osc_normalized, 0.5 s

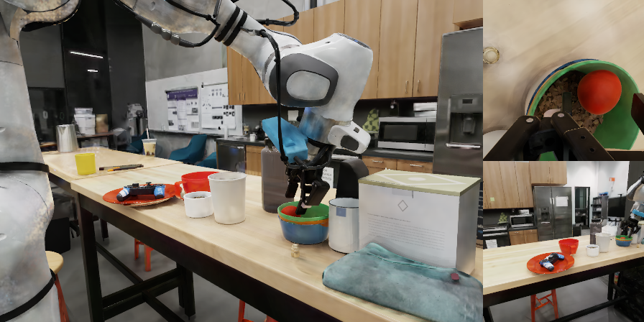R 453 -233 82, 17 39 -91, 64 66 40, 55. Camera -180 -481 282, 85 51 -15, 51 -86 -4

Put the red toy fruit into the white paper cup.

[0.018, 0.038, -0.085, 0.000, 0.001, 0.004, -0.26]
